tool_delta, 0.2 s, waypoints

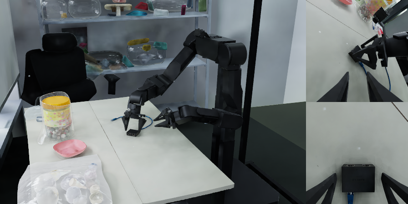R -110 757 1639, -14 93 -33, -93 0 37, 75. L 17 698 1597, -91 38 16, -16 -68 72, 30. Camera 787, 0 34 94, 100 0 0

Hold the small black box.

R496502513500499500498 L501499500500500500499
